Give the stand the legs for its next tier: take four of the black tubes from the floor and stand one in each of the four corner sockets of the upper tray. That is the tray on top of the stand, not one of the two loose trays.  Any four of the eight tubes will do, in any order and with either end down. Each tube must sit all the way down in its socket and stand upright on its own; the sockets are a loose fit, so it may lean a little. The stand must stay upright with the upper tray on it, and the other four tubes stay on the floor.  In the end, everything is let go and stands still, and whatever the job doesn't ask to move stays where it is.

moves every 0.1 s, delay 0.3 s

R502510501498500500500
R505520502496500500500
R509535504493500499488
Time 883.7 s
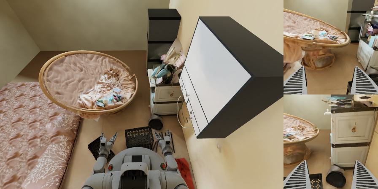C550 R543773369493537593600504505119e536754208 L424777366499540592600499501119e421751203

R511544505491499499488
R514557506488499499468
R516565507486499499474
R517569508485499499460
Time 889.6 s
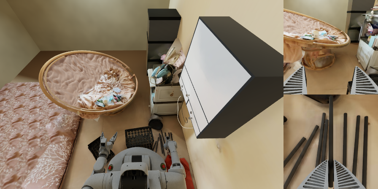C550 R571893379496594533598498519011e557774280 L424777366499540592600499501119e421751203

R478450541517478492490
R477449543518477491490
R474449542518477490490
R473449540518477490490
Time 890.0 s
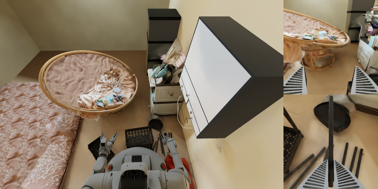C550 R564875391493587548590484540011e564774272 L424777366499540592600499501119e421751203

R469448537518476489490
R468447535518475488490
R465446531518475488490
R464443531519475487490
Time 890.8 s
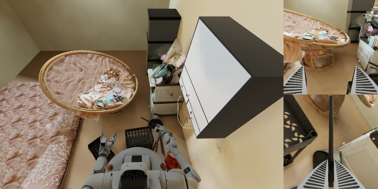C550 R539837415474562574537435567011e580767270 L424777366499540592600499501119e421751203

R451452511521473484490
R449454508522473484490
R449457505522474484490
R450459502522474484490
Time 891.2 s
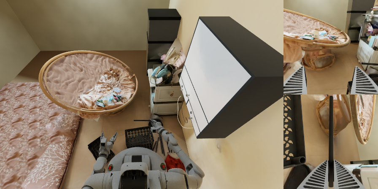C550 R521820420458548577498415552011e586763276 L424777366499540592600499501119e421751203

R450459500523474484490
R451459499524474484490
R452459497524475484490
R453458496525475484490
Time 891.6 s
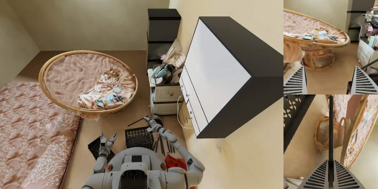C550 R501806420440537571463408516011e588759284 L424777366499540592600499501119e421751203

R454457495526475484490
R455457495526475485490
R460463496524478488490
R466469497521481490490
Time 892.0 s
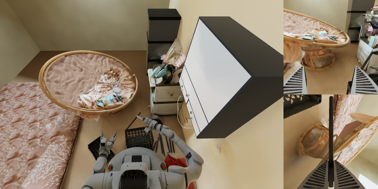C550 R481790417423529557445425463011e587755296 L424777366499540592600499501119e421751203

R473479497517485493490
R478485498515488495490
R485495499510492497490
R489500501506495499490
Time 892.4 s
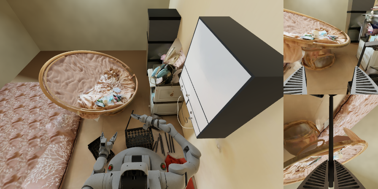C550 R469782415414526544449447432011e584752304 L424777366499540592600499501119e421751203

R494503501503497499490
R497502501
hold
hold
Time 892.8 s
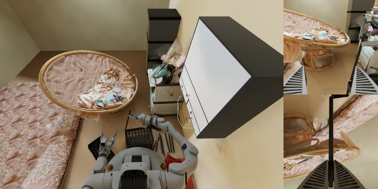C550 R466783414412525541452454425011e582752307 L424777366499540592600499501119e421751203

R498498500
R499498500
hold
hold
hold
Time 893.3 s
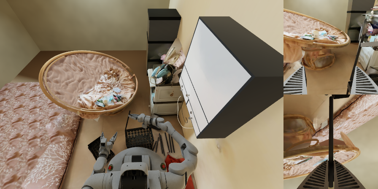C550 R465783414412525540453454425011e582752308 L424777366499540592600499501119e421751203

hold
R500504499
R501509499
R500513498
R499515498
R499512498
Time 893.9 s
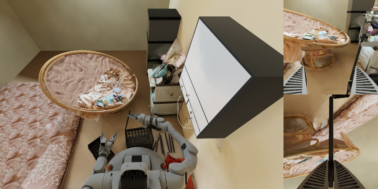C550 R466784415412524540453455424011e581752308 L424777366499540592600499501119e421751203

R499510498
R499509498
R499508498
R500506498
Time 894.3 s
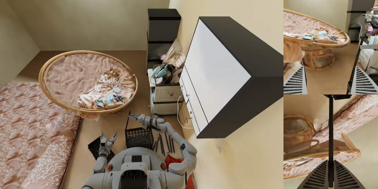C550 R466787415412524540453455424011e580753307 L424777366499540592600499501119e421751203

R500505497501500500490
R499505496
R497504495501500499490
R494502490504500497490
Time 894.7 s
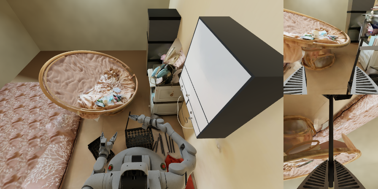C550 R466789415412524541453456424011e580754307 L424777366499540592600499501119e421751203

R493500487507500495490
R490499481509500494490
R488499478510500493490
R493502484506500495490
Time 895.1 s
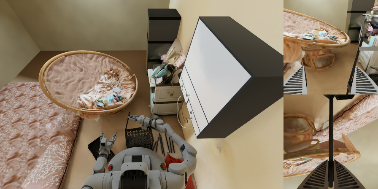C550 R463788413413524542452462421011e581754305 L424777366499540592600499501119e421751203

R498505492
R501505498
R500504498
R500503498
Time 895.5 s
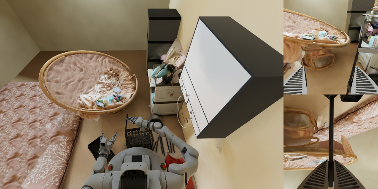C550 R461787408414525545450473418011e584754302 L424777366499540592600499501119e421751203

R500503498
R500503498
R500502498
R500502499
hold
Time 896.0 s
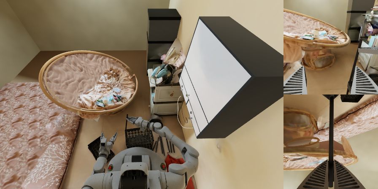C550 R461787407414525545449473418011e584755301 L424777366499540592600499501119e421751203

hold
R495500491504500497490
R490499483509500494490
R487498479510500494490
R487499480509500495490
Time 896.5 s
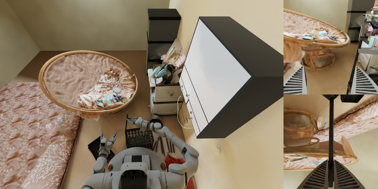C550 R460788405415526546448478417011e585755300 L424777366499540592600499501119e421751203

R489500483508500496490
R490500486507500496490
R492499491506500497490
R494500493505500498490
